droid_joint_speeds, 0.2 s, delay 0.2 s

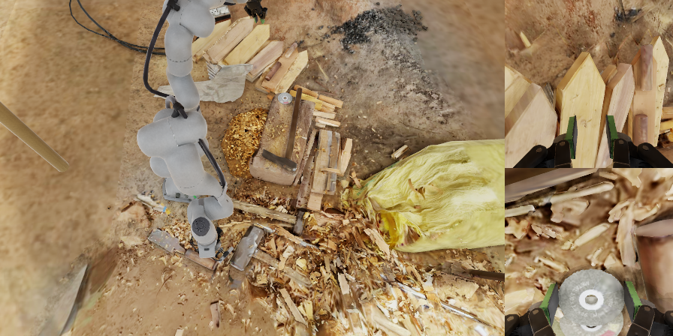R joints -59 5 -11 -167 15 170 -40, 97 -503 6, 3 2 -100, -69 -72 -3, 79. L joints 20 6 34 -114 -20 131 10, 405 674 282, 29 7 -95, 81 -56 21, 37. Camera 260 -875 1524, 3 45 -89, 100 -7 0

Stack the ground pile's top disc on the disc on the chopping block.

[-0.04, -0.39, -0.11, -0.04, -0.55, -0.33, 0.40, 0.19, 0.00, 0.00, 0.00, 0.00, 0.00, 0.00, 0.00, 0.58]
